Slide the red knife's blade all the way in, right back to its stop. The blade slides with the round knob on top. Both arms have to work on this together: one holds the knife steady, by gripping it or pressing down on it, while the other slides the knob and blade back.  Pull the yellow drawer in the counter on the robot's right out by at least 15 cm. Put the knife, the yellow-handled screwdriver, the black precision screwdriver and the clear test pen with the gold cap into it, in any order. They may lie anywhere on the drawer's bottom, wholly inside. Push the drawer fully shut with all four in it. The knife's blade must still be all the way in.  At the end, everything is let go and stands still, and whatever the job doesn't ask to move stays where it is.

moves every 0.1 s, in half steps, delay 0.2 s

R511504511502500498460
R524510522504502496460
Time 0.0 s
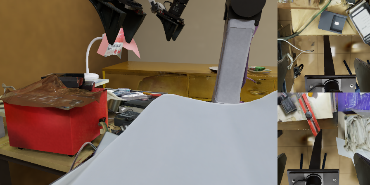C514 R531506508456588519540500592087 L484505392457588520540498592087

R551520547509504489460
R573524563513502487478
R597526584520500484486
R613530599524498481500
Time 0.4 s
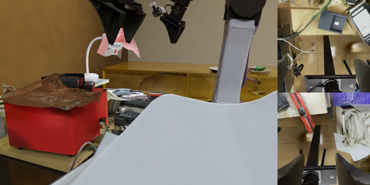C514 R538511513463591520544498590028 L484505392457588520540498592087

R621536604526496477500
R625540604525494473500
R629542597525494471500
R632542593525494469500
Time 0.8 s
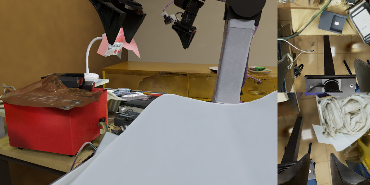C514 R557518531474591531549485586026 L484505392457588520540498592087

R636544586525492469500
R637546582523492467500
R638548574521494468500
R638550570519494468500
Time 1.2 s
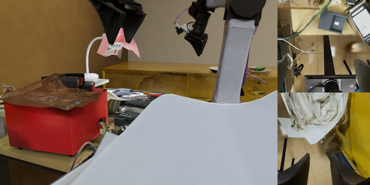C514 R579528547488590542549468581026 L484505392457588520540498592087

R639556562517496468500
R641564558515496466500
R642574551511496467500
R642580546507496469500
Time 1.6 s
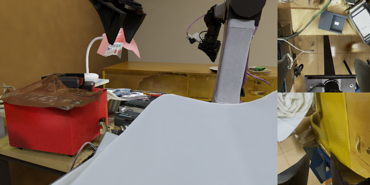C514 R602536560502583555546450573026 L484505392457588520540498592087

R643580537507498469500
R640582534507498471500
R640584528505498473500
R637588524505498473500
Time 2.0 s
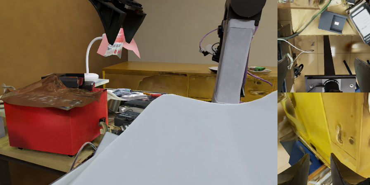C514 R627549569518576562541437566026 L484505392457588520540498592087

R633590518505496475500
R628592515506496479500
R614586512504494481500
R600578512505494485500
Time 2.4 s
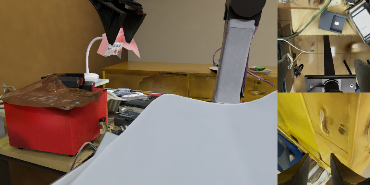C514 R653562573532567567534426558026 L484505392457588520540498592087

R570558511503492490500
R549540511501492492500
R526512517503492494500
R514494521506492495500
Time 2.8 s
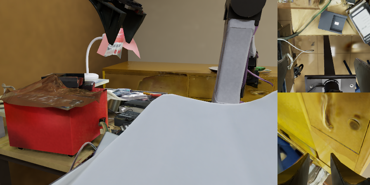C514 R667575572537565567530424558026 L484505392457588520540498592087

R510484521506494495500
R510484519506494497500
R510484519506496497500
R510484519506496497500
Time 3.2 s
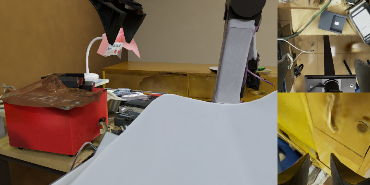C514 R668576572536565567528424559026 L484505392457588520540498592087

R509488513506498497500
R505494508
hold
hold
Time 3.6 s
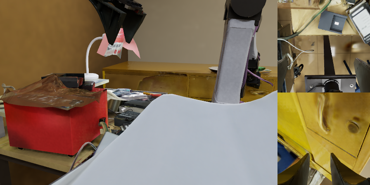C514 R669574575536563569526422557026 L484505392457588520540498592087

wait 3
R507510507
R514518515
R525536528
R534548535
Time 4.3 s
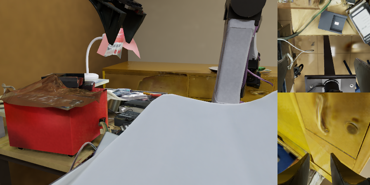C514 R670576577536562569526422556026 L484505392457588520540498592087

R534548537
R528542533
R521530530
R519524528
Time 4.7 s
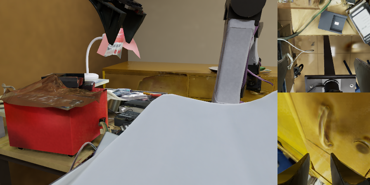C514 R675584582536563569527422557026 L484505392457588520540498592087

R515522525
R512522523
R506514515
R501508506
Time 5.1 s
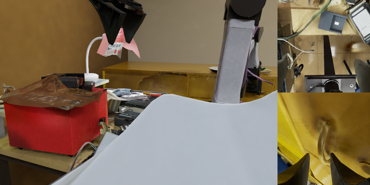C514 R679588587536562569526422557026 L484505392457588520540498592087

R498502502
R498502502
R498500502
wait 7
R501500506500500500474
R503500508500500500474
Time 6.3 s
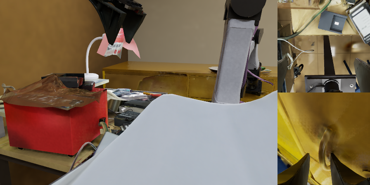C514 R679588587536562569526422557026 L484505392457588520540498592087

R500506500498500502490
R500506500498502502490
R495506486500502504490
R491506473
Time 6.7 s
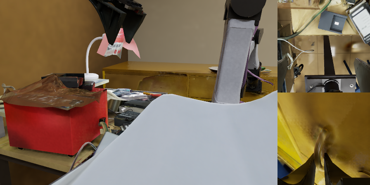C514 R679588588537562569524422557010 L484505392457588520540498592087

R478508442
R467508413499504506491
R455508376495504511491
R449508357495506511491
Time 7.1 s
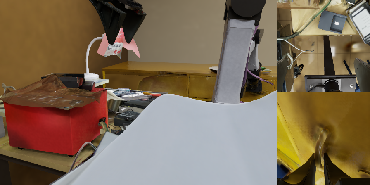C514 R678588585537559571520420556009 L484505392457588520540498592087

R446506351497506512491
R446506351497506512491
R446506353497506512491
R444504353499506510491
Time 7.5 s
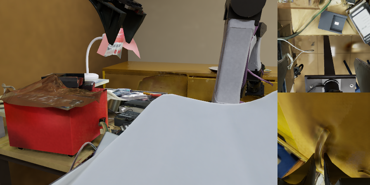C514 R671588565537560571521420557009 L484505392457588520540498592087

R444504353499506510491
R444504353499506510491
R448504365501506510491
R451502374501506510491
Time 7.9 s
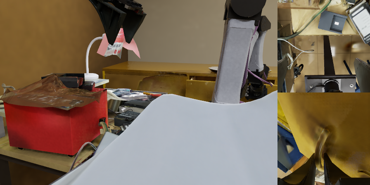C514 R664588544537561570521421558009 L484505392457588520540498592087

R460502402501506510491
R468502423503506510491
R477502450503506508491
R482502466503506508491
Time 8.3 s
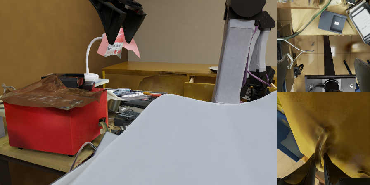C514 R659588529536562570521422558010 L484505392457588520540498592087

R485502475501508508491
R485502475501508508491
R485502475501508508491
R486502477501508508491
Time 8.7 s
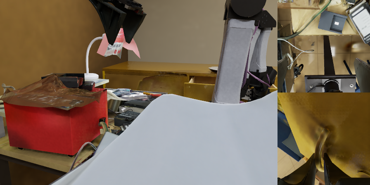C514 R659588528535562570521421558010 L484505392457588520540498592087

R488502481503508508491
R491502489503506506491
R491502493503506506491
R491502493503506506491
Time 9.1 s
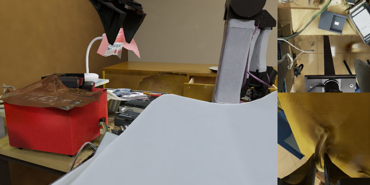C514 R658588525536562570522422558010 L484505392457588520540498592087

R491502495503506506491
R491502495503506506491
R492502497503506506491
R492502497503504506491
R491496489503506508517 L508504515502500498460
R490492481503508508517 L515508531505498493460
R481470470499512506514 L530516555511496489460
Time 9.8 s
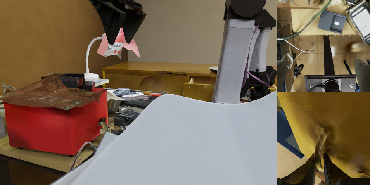C514 R658587525536563569524422558011 L484506392457588520540499592071

R475454468494514505500 L540520572514492484460
R478436482492510501500 L547524588518490482460
R488432497490508499500 L548522596520486482480
R485430512488504501531 L551524599522484480500
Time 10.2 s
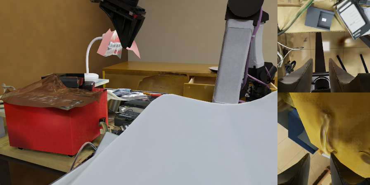C514 R653582518537567565535426557025 L489510403466591524540491591000

R492416523490502499531 L551524601522484480500
R485404530492500499517 L549526603522482478500
R473404533492498503500 L549528605524484477500
R446414542499490508500 L547534606524484475500
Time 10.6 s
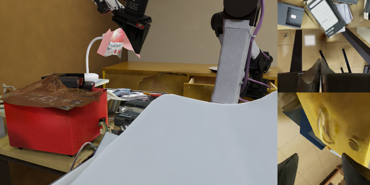C514 R646573518531575558542434563056 L497515419473591531536480591000

R425424548503484514500 L547538608521484472500
R395440549510476523500 L545542608521484470500
R375450553515472529500 L545544608521486470500
R357456551516468535500 L545544604519486470500
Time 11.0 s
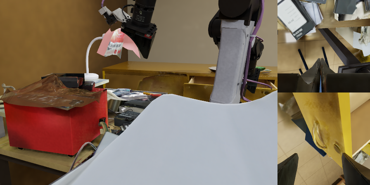C514 R632563523518579558544441567056 L503521437480590540529467590000

R344458546514464541500 L545544604519488468500
R339458533511464545500 L541546604517488468500
R334458523509464545500 L541550602517488468500
R332458506503464546500 L541550602517490470500
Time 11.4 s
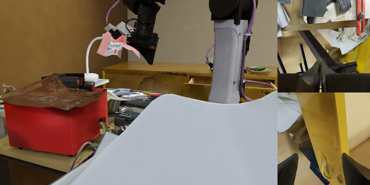C514 R608559528491577563542445573056 L507528455488587548521455587000

R332460489495464547500 L541550600515490470500
R336460471487466548500 L538550595513492470500
R337458457481464546500 L536552591513492470500
R341460440474464543500 L532542571509494475500
